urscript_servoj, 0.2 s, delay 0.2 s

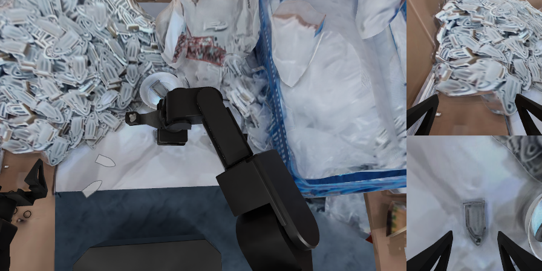R joints -54 19 49 -53 -39 68 67, 522 -135 48, 3 25 -97, 100 -2 2, 58. L joints -4 -5 0 104 4 1 -31, 451 220 71, 94 -2 -35, -2 -100 -1, 99. Camera 326 -181 685, 27 -7 -96, -8 -100 5
servoj([-0.9385, 0.3345, 0.8517, -0.9189, -0.6754, 1.1846, 1.1713]) # right
rq_move(108) # right
servoj([-0.0621, -0.0873, 0.0048, 1.8170, 0.0785, 0.0117, -0.5421]) # left
rq_move(2) # left

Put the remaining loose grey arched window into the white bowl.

servoj([-0.9944, 0.2995, 0.9122, -0.7963, -0.5485, 1.3042, 1.0184]) # right
rq_move(104) # right
rq_move(1) # left
